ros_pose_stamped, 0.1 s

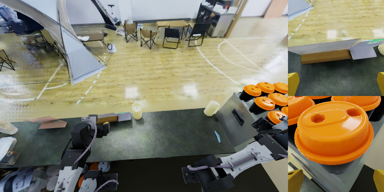R 134 -613 312, 54 -74 -41, -82 -58 -3, 82. L 272 296 227, 86 -4 -51, -4 -100 0, 93. Camera -61 28 850, 65 -3 -76, -7 -100 -2
right_pose: {position: {x: 0.1341, y: -0.6128, z: 0.3119}, orientation: {x: 0.741, y: -0.394, z: 0.489, w: 0.238}}
right_gripper: {position: 0.0817}
left_pose: {position: {x: 0.2715, y: 0.2961, z: 0.2274}, orientation: {x: 0.868, y: -0.019, z: 0.496, w: 0.010}}
left_gripper: {position: 0.0934}

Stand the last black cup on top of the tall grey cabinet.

right_pose: {position: {x: 0.1165, y: -0.5824, z: 0.3550}, orientation: {x: 0.733, y: -0.378, z: 0.506, w: 0.253}}
right_gripper: {position: 0.0940}
left_pose: {position: {x: 0.2715, y: 0.2961, z: 0.2274}, orientation: {x: 0.868, y: -0.019, z: 0.495, w: 0.010}}
left_gripper: {position: 0.0940}
